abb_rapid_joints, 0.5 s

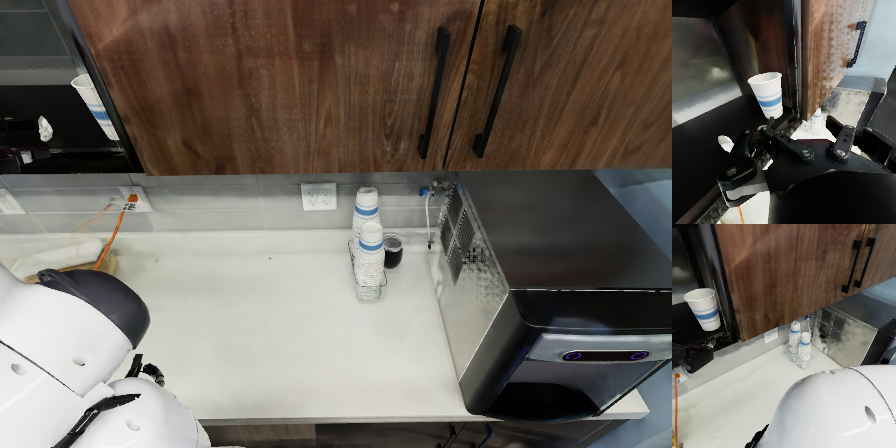R joints 0 0 64 -88 -76 67 -79, 444 274 724, 63 -73 -25, -77 -62 -13, 89. Camera -125 -215 1043, 72 -2 -69, -3 -100 -1
MoveAbsJ [-0.1,0.1,64.2,-87.6,-75.9,67.3,-79.3], vmax, fine, tool0;
g_MoveTo 88.8;

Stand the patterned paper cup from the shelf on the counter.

MoveAbsJ [28.2,32.9,54.1,-52.9,-110.5,51.5,-98.4], vmax, fine, tool0;
